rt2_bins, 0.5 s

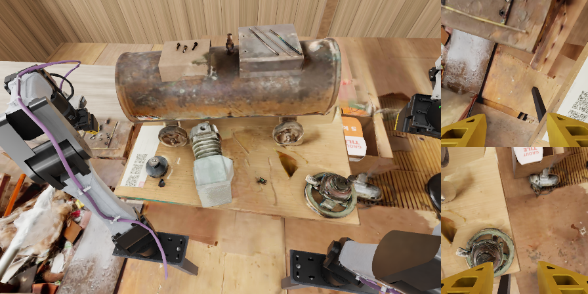R 254 -350 297, 43 -10 -90, -20 -98 1, 29. L 287 522 136, 13 9 -99, 40 -92 -3, 42. Camera -90 -20 694, 54 14 -83, 14 -99 -7

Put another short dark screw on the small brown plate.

0 128 128 128 128 128 128 176 101 82 149 130 123 136 139
